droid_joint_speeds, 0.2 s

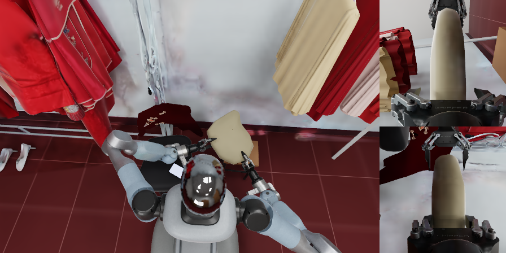R joints -104 32 26 111 -52 3 42, 386 -242 597, 87 48 8, -7 -3 100, 60. L joints 155 53 -76 -99 19 6 -47, 450 -93 607, 36 -93 0, 6 2 -100, 101. Camera -156 29 1817, 50 3 -86, 6 -100 0

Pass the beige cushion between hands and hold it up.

[0.00, 0.00, 0.00, 0.00, 0.00, 0.00, 0.00, 0.82, -0.06, 0.15, 0.08, 0.05, -0.12, 0.04, -0.04, 0.02]
